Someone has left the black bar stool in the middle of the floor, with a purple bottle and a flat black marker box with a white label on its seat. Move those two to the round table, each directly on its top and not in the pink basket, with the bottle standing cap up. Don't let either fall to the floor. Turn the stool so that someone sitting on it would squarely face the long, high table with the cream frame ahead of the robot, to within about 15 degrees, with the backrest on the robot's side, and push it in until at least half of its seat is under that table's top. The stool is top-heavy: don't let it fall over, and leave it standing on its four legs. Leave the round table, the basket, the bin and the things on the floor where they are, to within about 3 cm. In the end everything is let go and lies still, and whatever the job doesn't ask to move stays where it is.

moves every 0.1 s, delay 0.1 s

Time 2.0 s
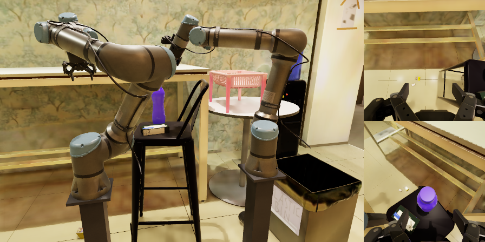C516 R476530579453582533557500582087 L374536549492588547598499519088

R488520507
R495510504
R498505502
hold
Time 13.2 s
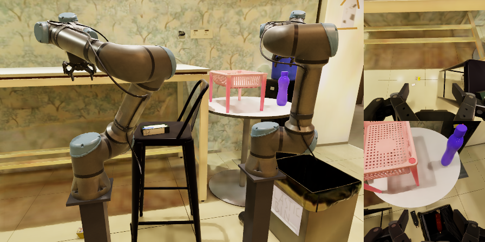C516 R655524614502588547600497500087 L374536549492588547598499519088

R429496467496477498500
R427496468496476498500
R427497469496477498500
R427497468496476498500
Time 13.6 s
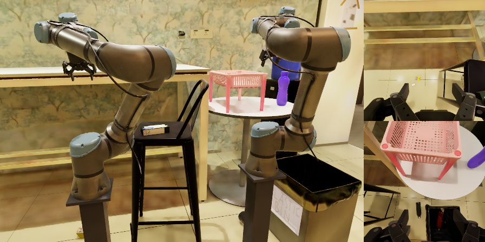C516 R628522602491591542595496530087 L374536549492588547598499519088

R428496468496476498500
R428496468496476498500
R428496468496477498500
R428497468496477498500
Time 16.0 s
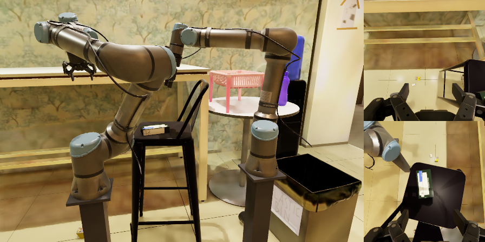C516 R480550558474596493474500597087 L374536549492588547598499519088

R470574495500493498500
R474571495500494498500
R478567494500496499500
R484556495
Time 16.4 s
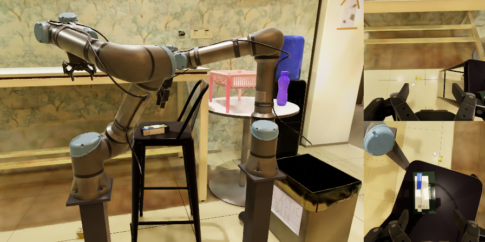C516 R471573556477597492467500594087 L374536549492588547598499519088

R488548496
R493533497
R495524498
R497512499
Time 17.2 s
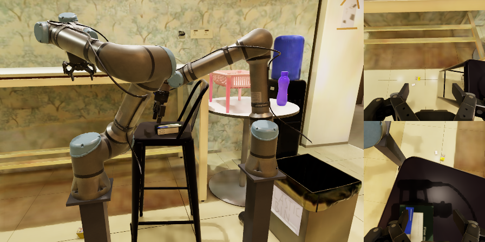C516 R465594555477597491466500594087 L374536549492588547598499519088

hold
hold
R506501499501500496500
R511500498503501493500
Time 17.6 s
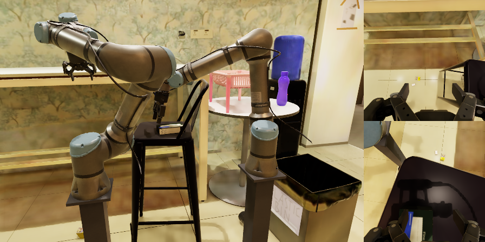C516 R465594555478597491466500594087 L374536549492588547598499519088

R521497497505502486500
R527494497507503482500
R532493497508503478500
R532493496508503478500
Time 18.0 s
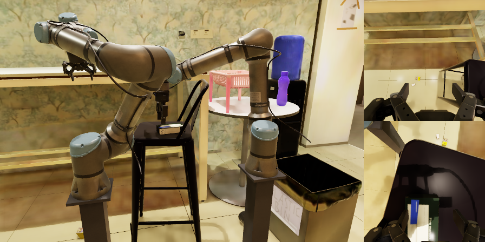C516 R474594553497600498468501595087 L374536549492588547598499519088

R528497497507502481500
R524501497505502484500
R515511500503501491500
R509517501501501496500
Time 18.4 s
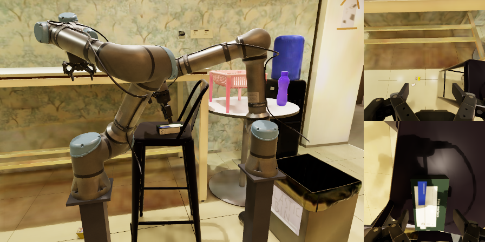C516 R484593552520598506471500596087 L374536549492588547598499519088

R504520502
R504517501
R503514501
R503514501
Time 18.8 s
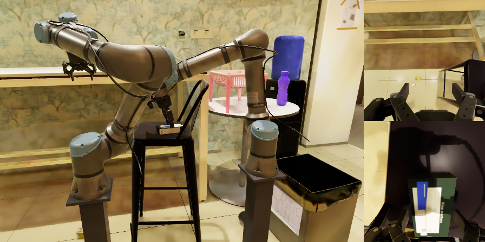C516 R486600553522597506472500596087 L374536549492588547598499519088

R501508501
R501504501
hold
hold
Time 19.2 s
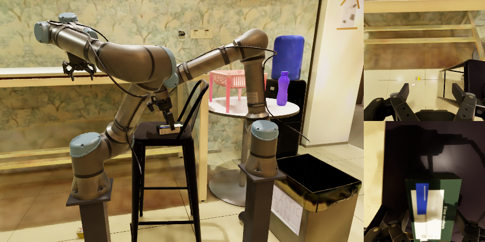C516 R487603553522597506472500596087 L374536549492588547598499519088

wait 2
R499499500500500501460
R499499500500500501460
R500499500500500500460
R501500500500500500460
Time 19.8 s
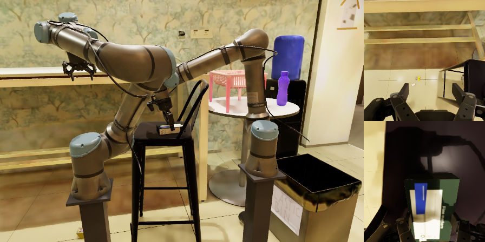C516 R487602553521597506472500596071 L374536549492588547598499519088

R501491500500500500460
R500482500500500500460
R499461500
R499448500
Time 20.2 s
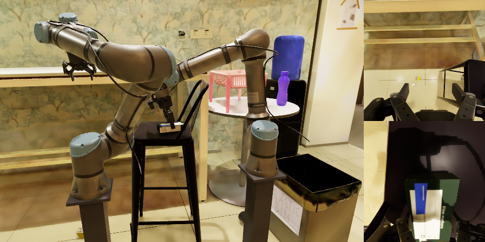C516 R487598553522597506472500596071 L374536549492588547598499519088

R499431500
R499424500
R500418501
R501419501
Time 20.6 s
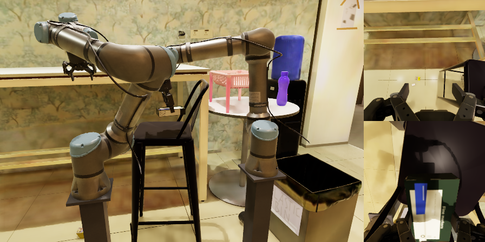C516 R487574553522597506472500596071 L374536549492588547598499519088

R505420503500498501490
R508421504500497501490
R514423506500495501490
R517424506501495501490
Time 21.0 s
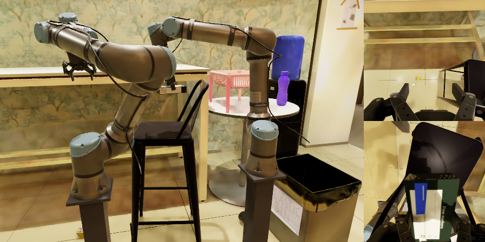C516 R489545554521597507469500595071 L374536549492588547598499519088

R528436508501493500490
R536446510500493500490
R551465512500492500490
R560475513500493501490
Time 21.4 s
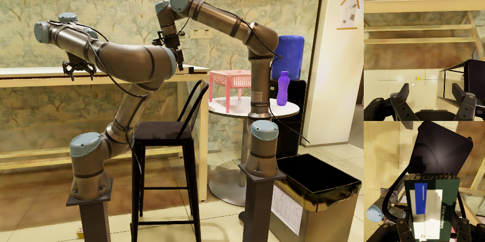C516 R500522557521597509461500592071 L374536549492588547598499519088

R572490514500492501490
R576496516500491500490
R579500516500491500490
R578499516500491500490
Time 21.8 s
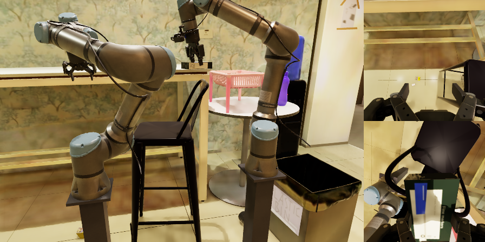C516 R523518561519598511453500588071 L374536549492588547598499519088

R577502516500492500490
R576504517500491500490
R574509519500492501490
R573512520500492501490
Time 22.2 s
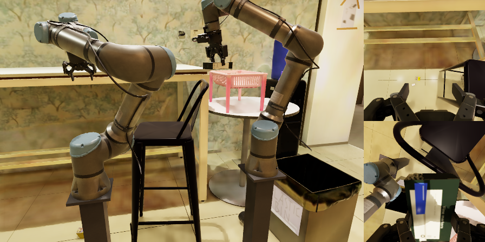C516 R555519568518597513442500581071 L374536549492588547598499519088

R571517522500492500490
R570519523500492500490
R569523525500492500490
R568526526501492500490
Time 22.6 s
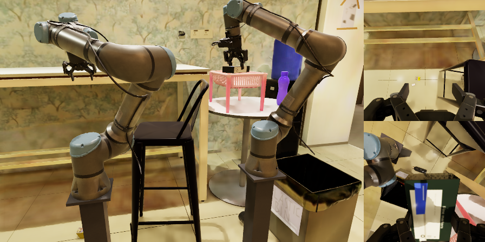C516 R581526577516598514434500575071 L374536549492588547598499519088

R566530527500492500490
R565533528500493500490
R564535529500493500490
R564537530500493500490
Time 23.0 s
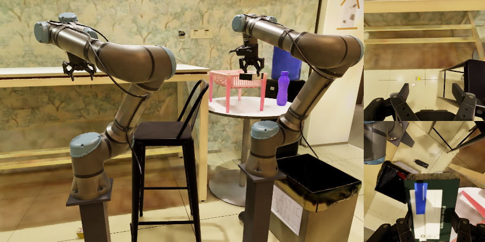C516 R606537587515598516427500568071 L374536549492588547598499519088

R564537530500492500490
R564537530500493500490
R563537530500493500490
R563537530500493500490
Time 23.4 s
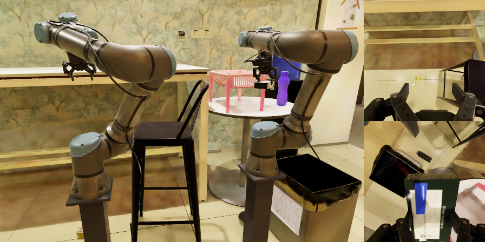C516 R630551598513597518421500561071 L374536549492588547598499519088

R563537529500492500490
R564537529500492500490
R561537532500493500490
R559536535500493500490
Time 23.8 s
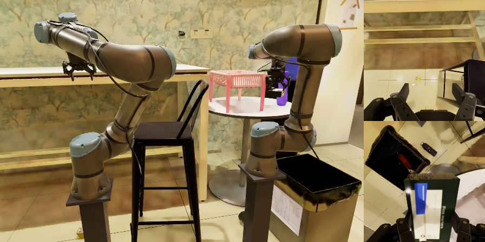C516 R653565609512598519415500553071 L374536549492588547598499519088

R550534542500493500490
R544534548500493500490
R533532558500494500490
R527532563500495500490
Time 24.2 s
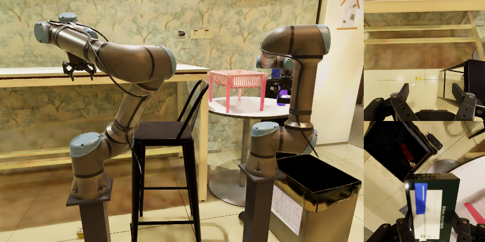C516 R671578624510598520411500545071 L374536549492588547598499519088

R518529563500495500490
R515527559500496500490
R510526542500497500490
R506528528
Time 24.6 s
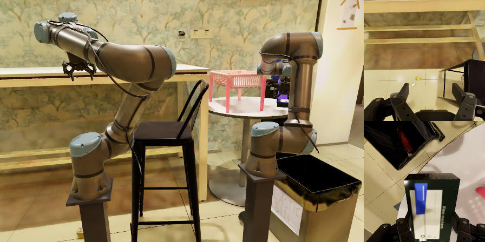C516 R679589646509598520408500540071 L374536549492588547598499519088

R501526511
R500523505
R499517500
R499513501
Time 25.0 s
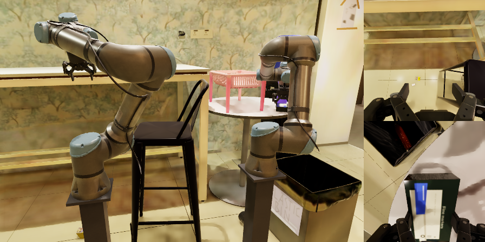C516 R680598651509598520408500539071 L374536549492588547598499519088

R499506501
R499503501
R499503500
R499503499
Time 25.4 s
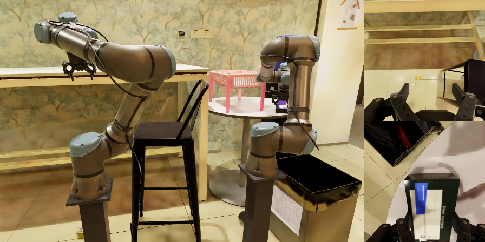C516 R680599651509597521408500539071 L374536549492588547598499519088

R499503499
R499503499
R499502499
R499503499
R499502500500499501517
R499502500500499501517
R498493497500499501517
R498484495499500500510
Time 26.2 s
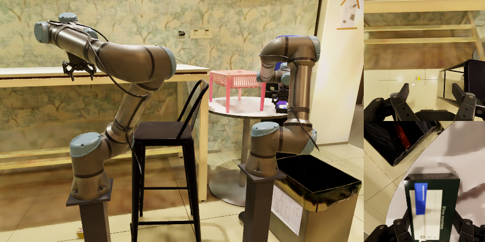C516 R680600651508598521408499538083 L374536549492588547598499519088

R497466486499503500500
R497454480500506500500
R492450459499516501491
R490454443497525502491
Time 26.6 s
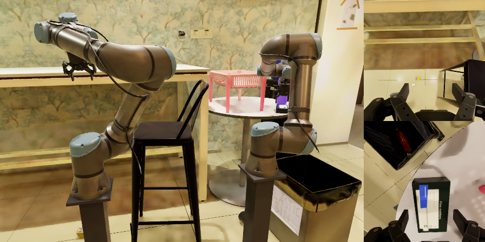C516 R679588645509598519410500544087 L374536549492588547598499519088

R482460436497532503484
R477462441498532503493
R463464453502533502491
R454465462504533501500
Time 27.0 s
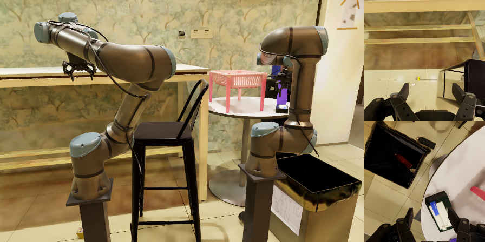C516 R672573623511599512433498575071 L374536549492588547598499519088

R440467476508534499500 L507504497499501500500
R433468484510535498500 L514508493497501499500
R427469489511535498495 L529517486494502499486
R427469489511535498495 L538522482492503498486
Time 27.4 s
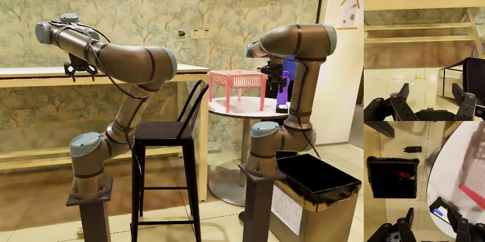C516 R650561614518597515472490595069 L377538548493589545598499518087

R426469489511535498494 L547526479491504498475
R426469489511535497500 L547526478491504498488
R426468490511535497500 L548526477491504498479
R427468490511535497500 L547526477491504498489
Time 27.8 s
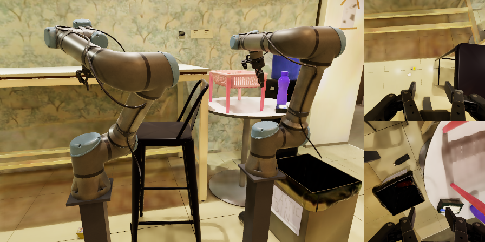C516 R623550610529594518516477596063 L394547540497593536599498514062

R426468490512535498495 L548526477490504498479
R426469489512535498495 L548527477490504498488
R426469489511535498494 L548527477490505498478
R426469489511535498500 L547527477491504498488
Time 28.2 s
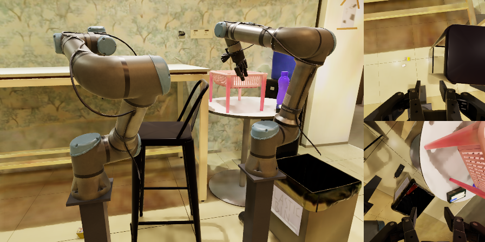C516 R595538606540590515555463575058 L411556531501597524600497509042

R426469489511535498500 L548526477491504498479
R426470489511535497500 L547527478491504498489
R426470489511536497495 L547527478490505498478
R425470488511535498495 L547528478490504498487
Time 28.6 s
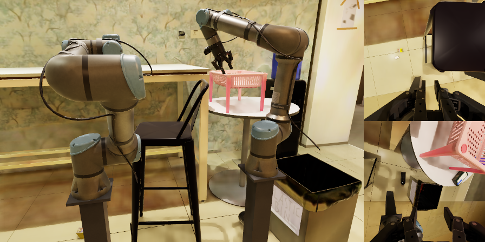C516 R572528602547588509578454543057 L427565524504599514600496504021

R425478489510532497494 L543531481491503498480
R426487490508529495500 L538535485493503499491
R431506493504523492500 L529542494496502499492
R436518494502517491500 L523547499497502500500
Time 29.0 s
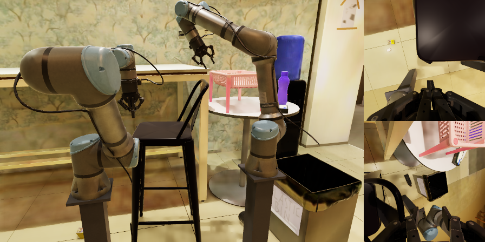C516 R541520598554584497584446498050 L444578517506600502600494500000

R454526496500510492500 L515547504
R469525496500506494500 L512543505
R491520497499503497500 L507532505
R502517497 L505523503
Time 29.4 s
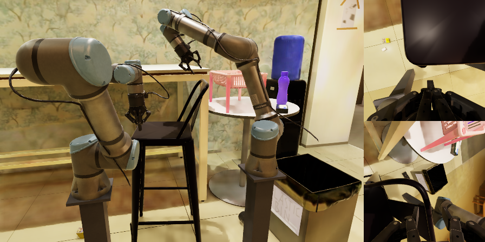C516 R526528597561579490578438487050 L450594518506600500600494499000

R506509499 L502510502
R503503499 L501505500
hold
hold
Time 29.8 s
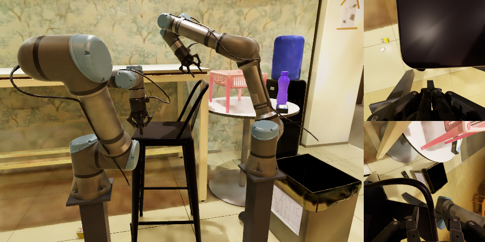C516 R526532596561578489577438486050 L451598519506600500600494499000

hold
R508507498 L501509500
R516514497501500501500 L502518499500499499500
R524524496501500501494 L502528499
R525528496501500501494 L501531499
R523528495500500500487 L500528501
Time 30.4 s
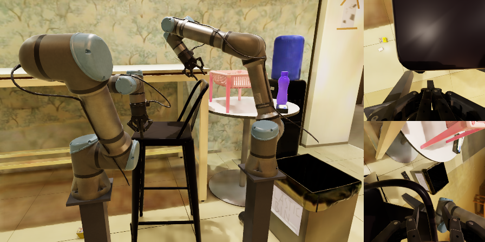C516 R532538595560579489578439486047 L451605518507600500600493499000

R519523495500500500492 L499523503
R512514492500500500493 L500514506
R507508490 L500509507
R502502490 L500503507
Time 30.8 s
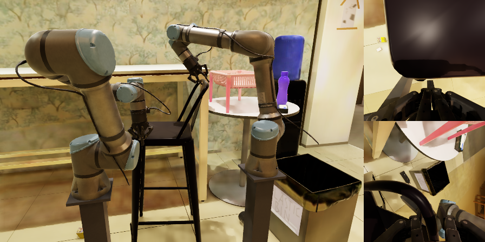C516 R539545593560579489578439486036 L451612520507600500600493500000

R500501492 L500501506
R499500495 L500499504
R500500498 L499499503
L499499503
